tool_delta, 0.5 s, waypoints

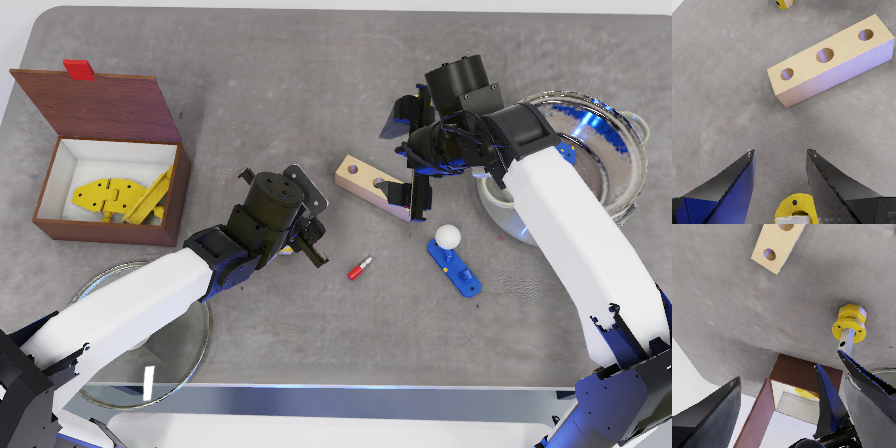R 69 643 383, -48 81 33, -8 33 -94, 62. L -42 741 370, 32 67 67, 63 38 -68, 31. Camera 882, 1 91 41, 100 -1 0

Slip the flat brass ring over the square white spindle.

R500500500500500500501 L436634521469531454501
